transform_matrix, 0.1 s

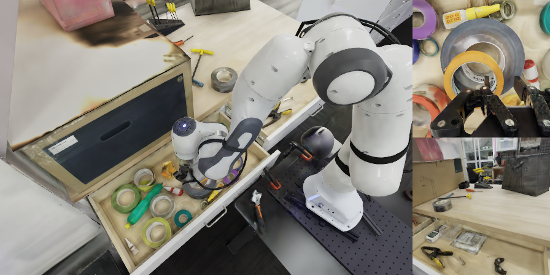R 392 354 -60, -1 1 -100, 0 100 1, 44. Camera 72 540 800, 41 -35 -84, -65 -76 0
matrix: -1.000 0.004 -0.012 0.392 0.004 1.000 0.013 0.354 0.012 0.013 -1.000 -0.060; gripper: 0.044

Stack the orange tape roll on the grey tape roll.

matrix: -1.000 0.008 0.001 0.399 0.008 1.000 -0.002 0.354 -0.001 -0.002 -1.000 -0.062
